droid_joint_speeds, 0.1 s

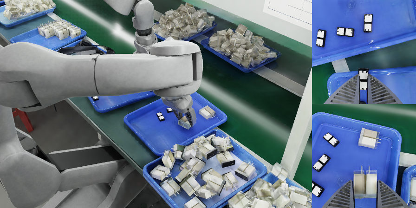R joints 15 -46 -122 -105 138 -25 -48, 564 -155 55, 36 3 -93, 17 -99 3, 46. L joints -18 17 126 -75 -37 26 -55, 586 74 73, 7 -3 -100, -94 33 -8, 14. Camera -121 -813 910, 49 59 -64, 77 -64 -1

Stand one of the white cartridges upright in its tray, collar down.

[0.19, -0.22, -0.01, -0.24, -0.08, -0.05, 0.02, 0.67, -0.08, -0.05, -0.04, -0.45, -0.03, 0.15, 0.15, 0.93]
